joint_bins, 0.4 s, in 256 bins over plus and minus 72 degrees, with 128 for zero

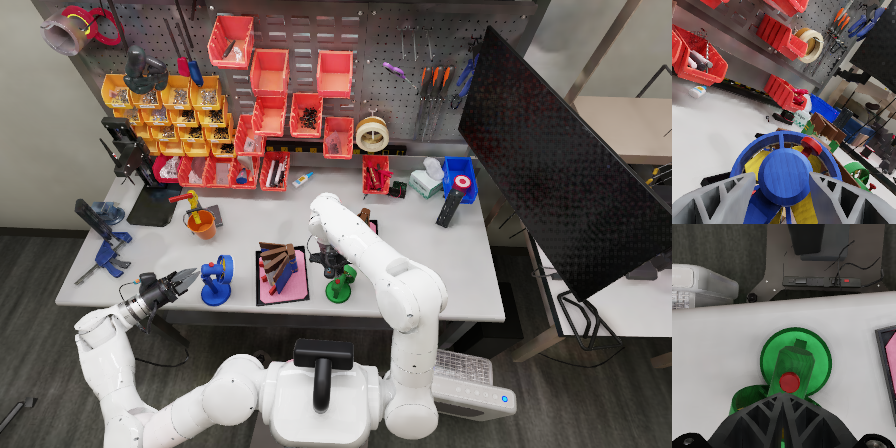R joints 61 -94 -53 -82 63 -47 76, 366 -10 172, -11 -11 -99, 4 99 -12, 0. L joints 138 -36 -150 -83 -70 34 -82, 328 428 184, 68 -73 -4, -60 -59 53, 28. Camera -113 -34 1198, 54 3 -84, 7 -100 1

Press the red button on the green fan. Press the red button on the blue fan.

121 150 142 112 88 122 106 0 121 120 120 118 110 122 133 0
